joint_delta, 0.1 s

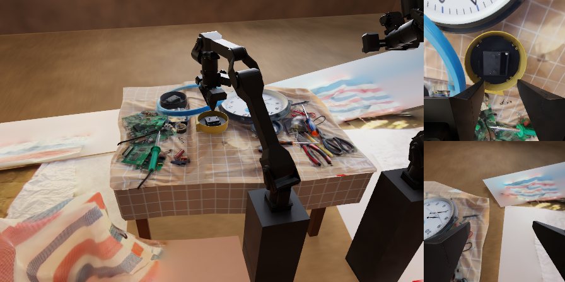R joints 0 69 75 -43 1 0, 353 -231 309, 80 -1 -60, -1 -100 1, 86. L joints 14 136 131 -87 0 97, 436 344 104, -4 -1 -100, -99 -14 4, 45. Camera -580 542 677, 80 -16 -58, -20 -98 0

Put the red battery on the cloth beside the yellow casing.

L508495488506500496499
